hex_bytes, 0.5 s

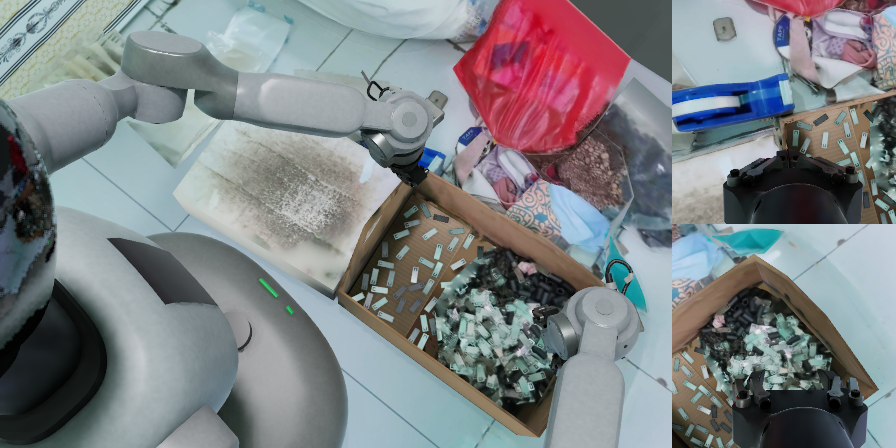R 353 1153 114, 7 100 2, 27 0 -96, 69. L 133 1221 430, 12 99 3, 69 -6 -72, 0. Camera 1355, 0 96 27, 100 0 0

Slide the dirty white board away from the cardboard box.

80080080080080080045D7DF7BD8E38607F8804FFF
